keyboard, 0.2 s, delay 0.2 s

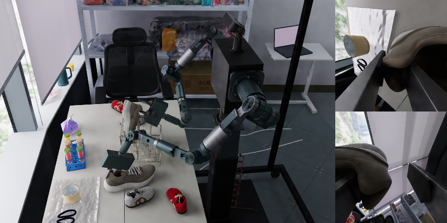R -167 1076 1643, -90 -43 9, 44 -89 10, 53. L -308 1292 1290, -47 88 -10, 82 47 33, 19. Camera 1386, 0 56 83, 100 0 0

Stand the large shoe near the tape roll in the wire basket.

R> d9 f4 x1 L> d1 r10 x19
